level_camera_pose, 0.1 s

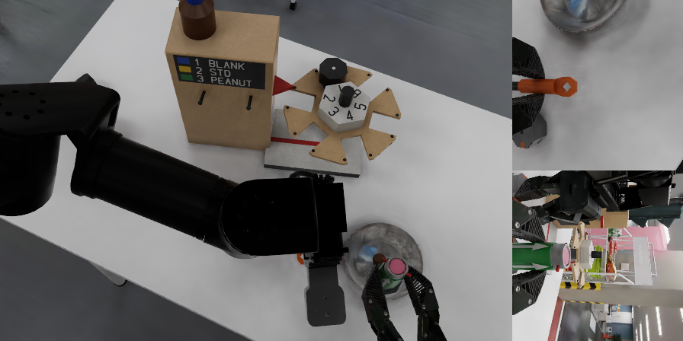R 191 682 173, -16 2 99, 99 -1 16, 32. L 77 779 260, -1 97 26, -100 1 -7, 18. Camera 826, 0 90 44, 100 0 0
R548671293484502599599499516032 L519695315499597526400501493018

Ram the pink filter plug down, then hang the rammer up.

R541673297478502597597499522020 L516687317508597525401511490003
